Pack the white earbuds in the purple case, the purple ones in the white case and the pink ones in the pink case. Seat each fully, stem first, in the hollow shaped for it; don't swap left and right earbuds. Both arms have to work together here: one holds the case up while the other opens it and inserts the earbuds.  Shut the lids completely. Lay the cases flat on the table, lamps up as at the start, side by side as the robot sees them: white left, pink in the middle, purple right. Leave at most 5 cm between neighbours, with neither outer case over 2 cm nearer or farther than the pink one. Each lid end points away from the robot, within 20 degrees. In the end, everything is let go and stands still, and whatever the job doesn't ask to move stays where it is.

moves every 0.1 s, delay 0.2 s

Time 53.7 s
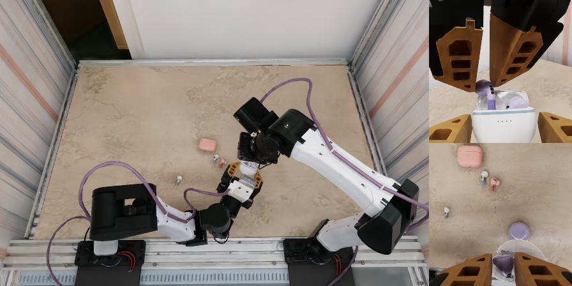C561 R522690348478594526597524494015 L525696341544496590589516457049

R505497495
R505497495
R505497495
R504497496
R504497497
R503496498
R502496499
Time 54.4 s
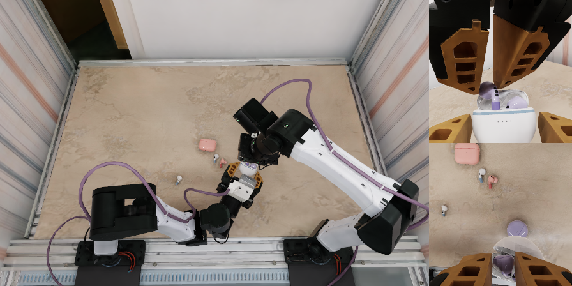C561 R523691347480595524597522494015 L525696341544496590589516457049

R501496500
R501497500
R500498500
hold
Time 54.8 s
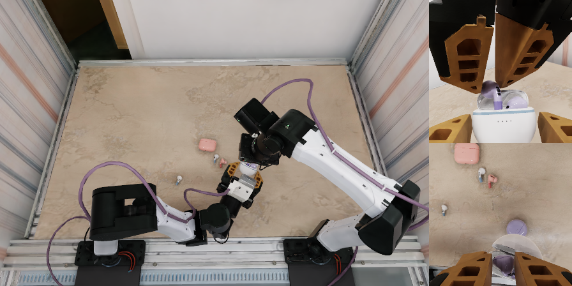C561 R523690347479595525597523494015 L525695341544496590589515457049

hold
R500500500500500499500
R500502500
R498504500
R497506499
R496508498
